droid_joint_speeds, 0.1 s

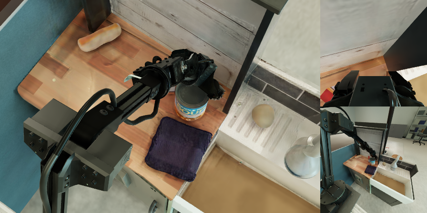R joints 1 22 18 -35 23 49, 405 -33 81, 46 -25 -85, -35 -93 9, 48. Camera 88 -124 825, 28 18 -94, 53 -85 0

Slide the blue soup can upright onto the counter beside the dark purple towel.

[0.06, -0.03, 0.05, -0.35, 0.17, 0.79, 0.00]
